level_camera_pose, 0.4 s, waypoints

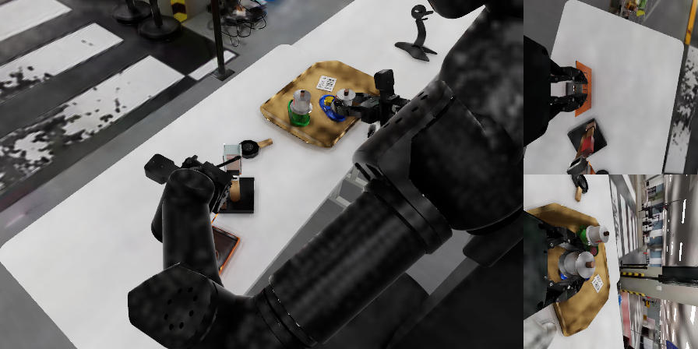R 273 814 947, -52 41 75, 82 0 57, 56. L -162 790 451, -24 96 11, 45 0 90, 24. Camera 918, 0 79 62, 100 0 0
R568703487448541575582500557056 L459698363476596511545500590024

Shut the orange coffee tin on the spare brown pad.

R569706498448540576582499557015 L470703357476596511545500589019
